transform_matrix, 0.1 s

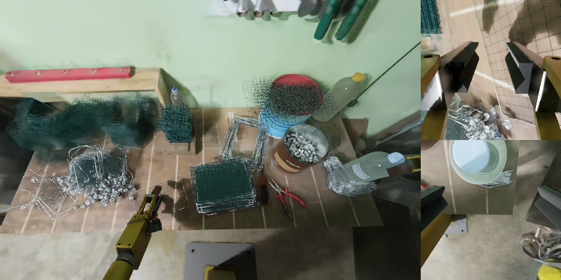R 425 -458 214, 0 1 -100, 4 -100 -1, 91. L 388 238 33, 73 -3 -69, -69 2 -73, 30. Camera 309 41 663, 42 2 -91, 1 -100 -2
right matrix: 0.999 0.042 0.000 0.425 0.042 -0.999 0.010 -0.458 0.000 -0.010 -1.000 0.214; gripper: 0.091
left matrix: -0.032 -0.687 0.725 0.388 -0.999 0.020 -0.025 0.238 0.003 -0.726 -0.688 0.033; gripper: 0.030

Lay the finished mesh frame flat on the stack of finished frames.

right matrix: 0.999 0.042 -0.001 0.425 0.042 -0.999 0.010 -0.458 0.000 -0.010 -1.000 0.214
left matrix: -0.030 -0.688 0.725 0.389 -1.000 0.017 -0.025 0.239 0.004 -0.726 -0.688 0.030
